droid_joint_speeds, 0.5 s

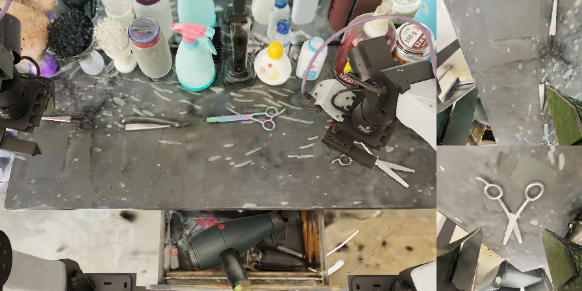R joints 15 96 67 -56 -2 -44, 282 -249 70, 7 6 -100, 86 -50 3, 76. L joints 7 93 84 -78 -18 -75, 286 363 159, 2 31 -95, 99 -13 -3, 86. Camera 6 4 848, 33 4 -94, 1 -100 -4

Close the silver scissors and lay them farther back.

[-0.08, 0.04, -0.12, 0.14, -0.02, -0.02, 0.13, 0.00, 0.00, 0.00, 0.00, 0.00, 0.00, 0.00]
